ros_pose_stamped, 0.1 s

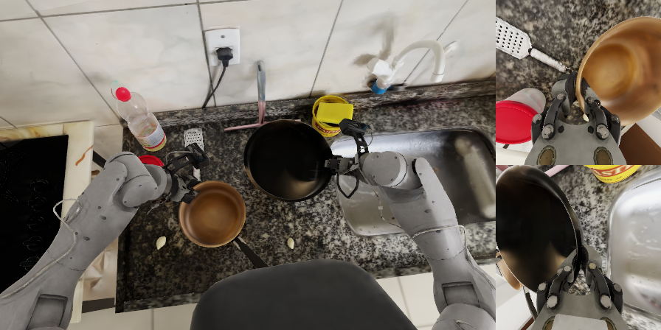R 478 -251 91, 45 36 -82, -8 -90 -44, 6. L 441 142 91, 11 -41 -91, -84 -53 14, 5. Camera 185 21 908, 36 -4 -93, -12 -99 0
right_pose: {position: {x: 0.4778, y: -0.2509, z: 0.0914}, orientation: {x: -0.949, y: 0.090, z: -0.217, w: 0.209}}
right_gripper: {position: 0.0058}
left_pose: {position: {x: 0.4411, y: 0.1418, z: 0.0911}, orientation: {x: 0.862, y: -0.459, z: 0.149, w: 0.158}}
left_gripper: {position: 0.0054}

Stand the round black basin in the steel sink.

right_pose: {position: {x: 0.4754, y: -0.2632, z: 0.0996}, orientation: {x: -0.950, y: 0.090, z: -0.222, w: 0.202}}
right_gripper: {position: 0.0000}
left_pose: {position: {x: 0.4492, y: 0.1406, z: 0.1003}, orientation: {x: 0.863, y: -0.456, z: 0.149, w: 0.156}}
left_gripper: {position: 0.0000}
